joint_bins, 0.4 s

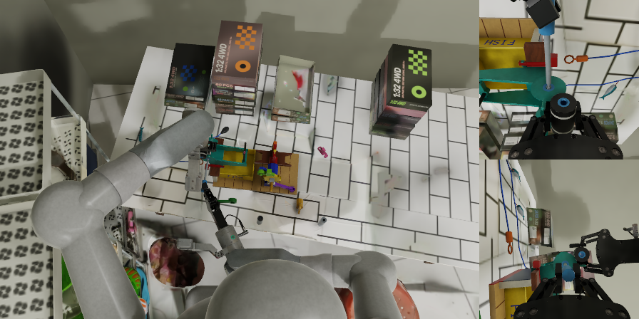R joints 40 10 -100 -86 -18 56 -39, 430 146 121, 89 45 5, -1 -8 100, 14. L joints -105 25 120 -73 17 -44 -52, 543 155 151, 22 -1 -98, 8 100 0, 28. Camera 68 54 1236, 38 -1 -93, 2 -100 2

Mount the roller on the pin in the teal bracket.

128 128 128 128 128 128 128 6 131 112 132 161 114 103 120 63
